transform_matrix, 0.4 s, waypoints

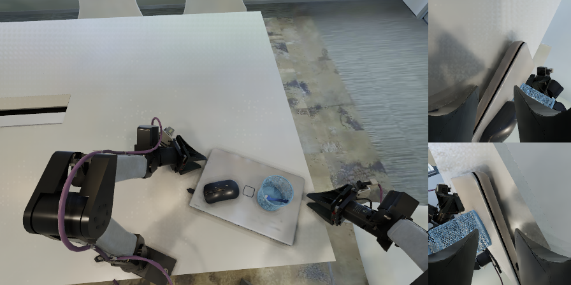R 345 -197 32, 40 76 -52, -32 -42 -85, 41. L 335 184 26, 61 -58 -54, 48 -28 83, 41. Camera 95 34 702, 43 17 -89, 37 -93 0
right matrix: 0.861 -0.318 0.396 0.345 -0.502 -0.418 0.757 -0.197 -0.076 -0.851 -0.520 0.032; gripper: 0.041
left matrix: 0.632 0.476 0.612 0.335 0.768 -0.280 -0.576 0.184 -0.103 0.834 -0.543 0.026; gripper: 0.041

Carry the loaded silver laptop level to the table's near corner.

right matrix: 0.874 -0.326 0.361 0.343 -0.482 -0.481 0.732 -0.238 -0.065 -0.814 -0.578 0.040; gripper: 0.042
left matrix: 0.640 0.439 0.631 0.339 0.768 -0.350 -0.536 0.233 -0.015 0.828 -0.561 0.041; gripper: 0.042
